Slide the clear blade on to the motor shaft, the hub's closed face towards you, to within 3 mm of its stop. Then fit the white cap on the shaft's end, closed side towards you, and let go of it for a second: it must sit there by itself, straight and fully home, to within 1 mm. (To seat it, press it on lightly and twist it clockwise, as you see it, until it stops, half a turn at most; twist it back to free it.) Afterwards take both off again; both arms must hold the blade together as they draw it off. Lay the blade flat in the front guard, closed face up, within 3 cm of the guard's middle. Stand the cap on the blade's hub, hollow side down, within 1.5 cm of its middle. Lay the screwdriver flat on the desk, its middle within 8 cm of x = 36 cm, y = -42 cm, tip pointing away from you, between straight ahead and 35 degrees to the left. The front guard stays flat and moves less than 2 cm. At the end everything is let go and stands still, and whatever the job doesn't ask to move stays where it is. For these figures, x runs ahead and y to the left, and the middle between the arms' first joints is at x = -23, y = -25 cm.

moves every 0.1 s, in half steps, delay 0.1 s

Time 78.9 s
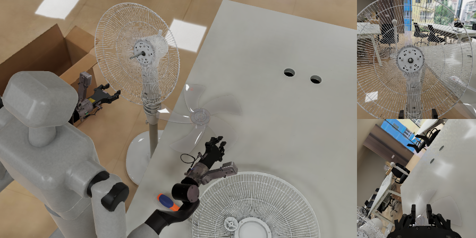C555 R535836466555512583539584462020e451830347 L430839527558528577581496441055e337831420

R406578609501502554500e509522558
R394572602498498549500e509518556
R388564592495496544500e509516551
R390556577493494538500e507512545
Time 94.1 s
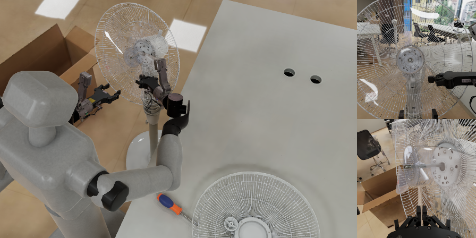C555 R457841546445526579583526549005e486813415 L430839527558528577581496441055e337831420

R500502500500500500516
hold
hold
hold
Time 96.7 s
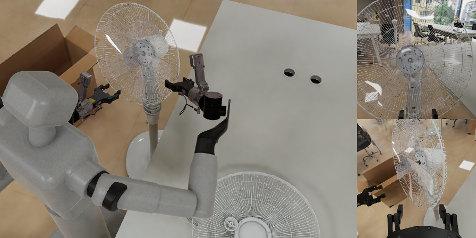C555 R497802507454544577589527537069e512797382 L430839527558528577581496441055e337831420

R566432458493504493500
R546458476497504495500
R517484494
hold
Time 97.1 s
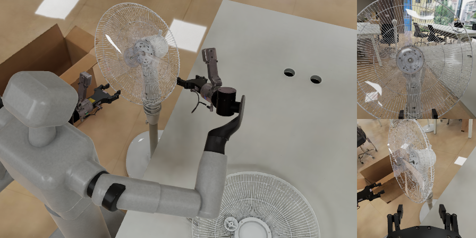C555 R505794502457547577590526535069e515790379 L430839527558528577581496441055e337831420

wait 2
R505506497499502498500e501498494
R519522488496502493500e504490483
R536546475494502487500e507478467
R558568456490504485500e508468450
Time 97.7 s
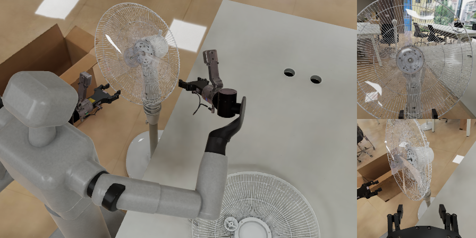C555 R508798500460550576591522534069e516788375 L430839527558528577581496441055e337831420

R579588434485506481500e508460434
R596602408483508480500e504452424
R607612380480508480500e497448412
R613618350477510482500e488444406
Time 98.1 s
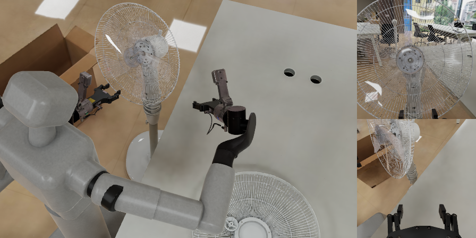C555 R523815486469561572595514529069e516780364 L430839527558528577581496441055e337831420

R610616322476512484500e478444402
R600612295476514489500e467444400
R582602278479514492500e458448404
R559590268479514497500e449452409
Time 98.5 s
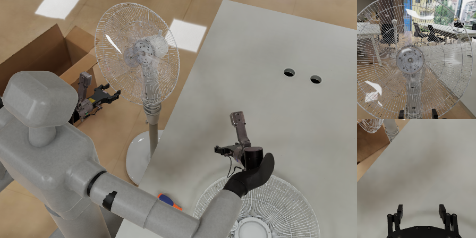C555 R545840444481575563598508520069e510769343 L430839527558528577581496441055e337831420

R535578272481514500500e446458418
R510568283483514503500e442464428
R492554308486514504500e444472438
R484538347493512504500e450480451
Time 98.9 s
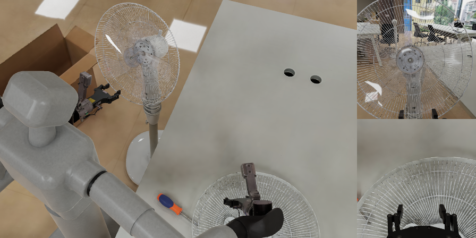C555 R548854401485582555599511510069e500761328 L430839527558528577581496441055e337831420

R480526387495508503500e461486465
R486514433497506502500e477492479
R494504475e490496492
hold
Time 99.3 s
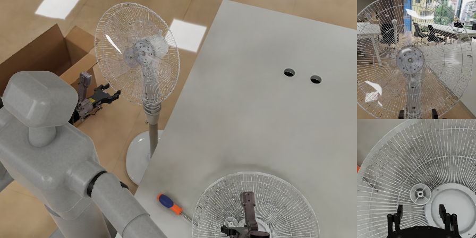C555 R546858385486583554599512506069e494759323 L430839527558528577581496441055e337831420

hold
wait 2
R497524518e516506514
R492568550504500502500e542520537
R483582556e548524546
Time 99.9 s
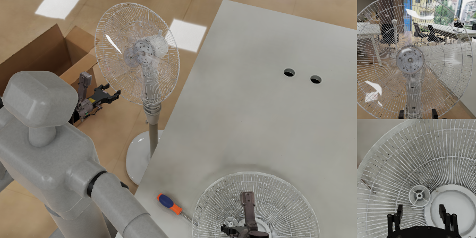C555 R546863390487582556599512505069e496760324 L430839527558528577581496441055e337831420

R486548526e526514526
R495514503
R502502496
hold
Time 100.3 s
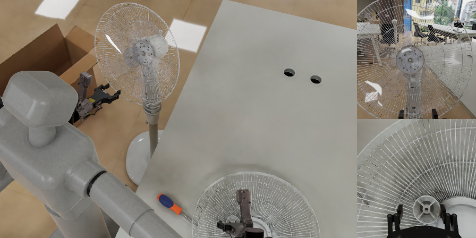C555 R544869394485582556599513506069e501762329 L430839527558528577581496441055e337831420

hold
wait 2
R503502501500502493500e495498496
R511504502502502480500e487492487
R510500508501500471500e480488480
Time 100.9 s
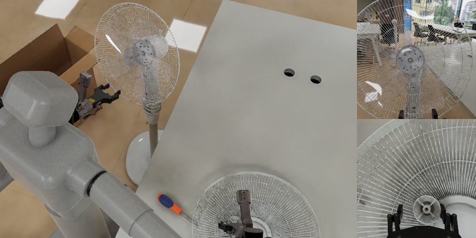C555 R546869394492583556600506505069e500761328 L430839527558528577581496441055e337831420

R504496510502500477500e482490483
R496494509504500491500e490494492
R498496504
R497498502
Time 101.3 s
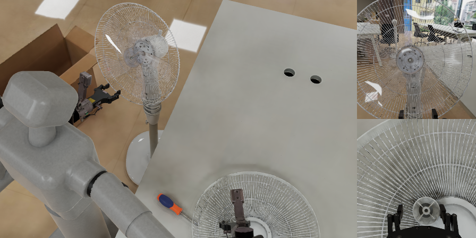C555 R547869394501583556600496504069e498760325 L430839527558528577581496441055e337831420

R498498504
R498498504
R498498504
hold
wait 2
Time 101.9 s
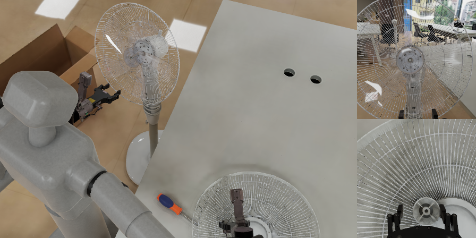C555 R547869395501582557600495505069e498760325 L430839527558528577581496441055e337831420

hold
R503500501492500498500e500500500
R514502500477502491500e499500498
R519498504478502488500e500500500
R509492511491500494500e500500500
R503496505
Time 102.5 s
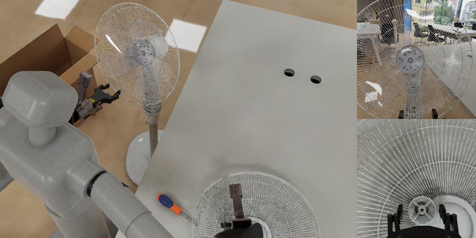C555 R549869395506589546599490505069e497760325 L430839527558528577581496441055e337831420

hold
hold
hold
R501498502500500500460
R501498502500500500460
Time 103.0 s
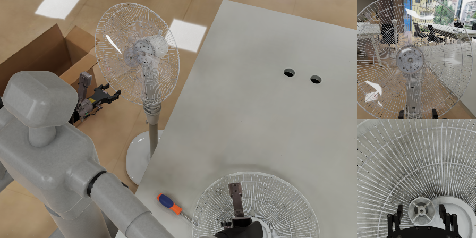C555 R549869395506589546599491505058e498760325 L430839527558528577581496441055e337831420

R501500502500500500460
R500500500500500500460
R500500500500500500460
R502500499500500500460
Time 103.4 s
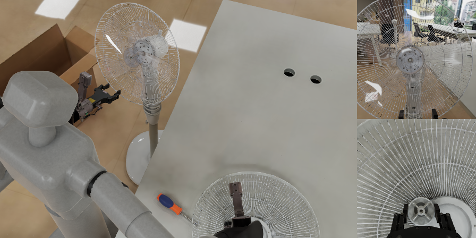C555 R549869395506589546599490505049e498760325 L430839527558528577581496441055e337831420

R480476520506498513490
R461452543512496526490
R458440557517496530490
R456440558517494530490
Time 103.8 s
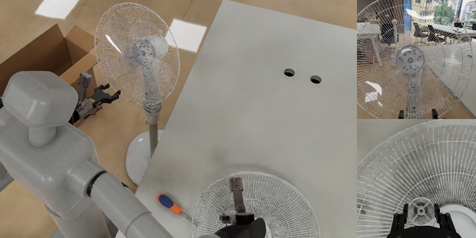C555 R542862402491585552600506507049e498760325 L430839527558528577581496441055e337831420

R459440555515494528490
R460440556515496528490
R457442556515496531490
R457442556515494531490
